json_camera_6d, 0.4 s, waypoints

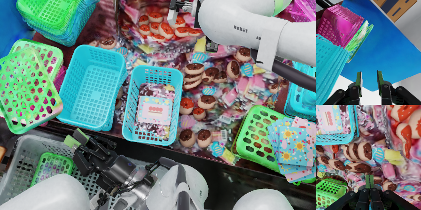R 138 -152 881, 1 43 90, 16 -89 42, 0. L -202 81 802, -81 -58 10, -34 32 -89, 31. Camera 954, 0 -29 -96
{"right": {"position": [0.138, -0.152, 0.881], "rotation": [-0.987, -0.145, 0.075, 0.163, -0.892, 0.421], "gripper": 0.000}, "left": {"position": [-0.202, 0.081, 0.802], "rotation": [-0.484, 0.749, 0.453, -0.336, 0.319, -0.886], "gripper": 0.031}}

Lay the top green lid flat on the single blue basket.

{"right": {"position": [0.126, -0.146, 0.876], "rotation": [-0.991, -0.131, 0.032, 0.131, -0.881, 0.454], "gripper": 0.000}, "left": {"position": [-0.231, 0.080, 0.828], "rotation": [-0.489, 0.867, 0.099, -0.098, 0.058, -0.993], "gripper": 0.032}}
